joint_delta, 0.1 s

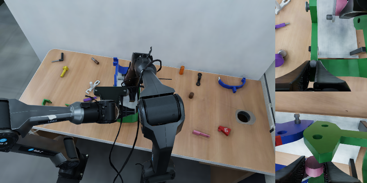R joints 19 97 -65 14 51 91, 316 13 95, 16 24 -96, -96 -21 -21, 29. L joints -57 68 -32 35 52 -88, 199 47 94, 48 10 -87, 20 -98 0, 11. Camera -178 -117 807, 56 11 -82, 20 -98 1

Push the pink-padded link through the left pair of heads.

R501509502500492498471 L500500500500500500489
